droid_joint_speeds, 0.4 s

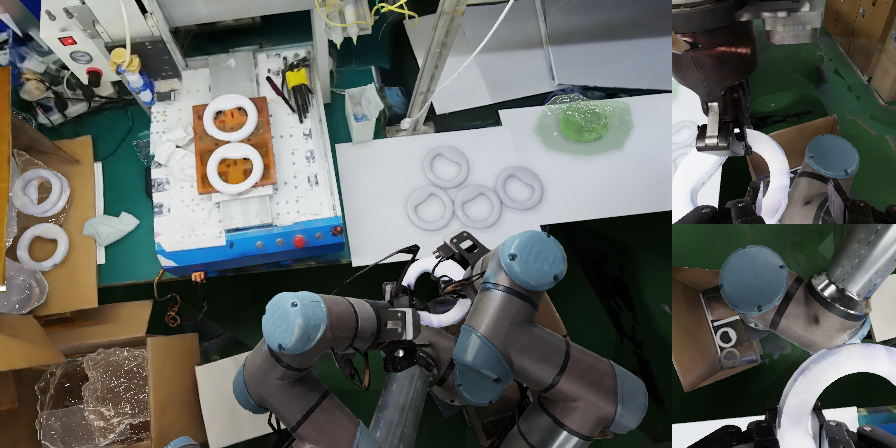R joints 33 -140 109 -58 -90 -29, 172 -328 373, 0 0 -100, 47 88 0, 29. L joints 17 -99 101 -126 -119 -141, 162 -210 428, -31 -60 -74, -87 50 -4, 56. Camera 197 -60 1220, 24 -14 -96, -49 -87 0

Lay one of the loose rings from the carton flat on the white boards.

[-0.02, 0.00, 0.00, 0.00, 0.00, -0.02, 1.00, 0.00, -0.01, -0.02, 0.03, 0.00, 0.00, 0.36]
